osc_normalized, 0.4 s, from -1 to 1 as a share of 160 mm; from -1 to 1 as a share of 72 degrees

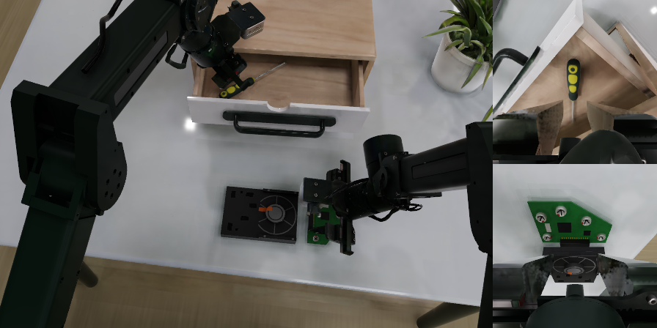R 367 -106 43, 1 57 -82, -100 2 0, 57. L 567 77 200, 27 -32 -91, 75 66 0, 28. Camera 81 12 817, 44 3 -90, 9 -100 1

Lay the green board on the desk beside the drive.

[-0.081, -0.238, 0.294, 0.000, 0.000, 0.000, -0.38, -0.289, 0.175, 0.338, 0.000, -0.001, 0.000, 0.35]
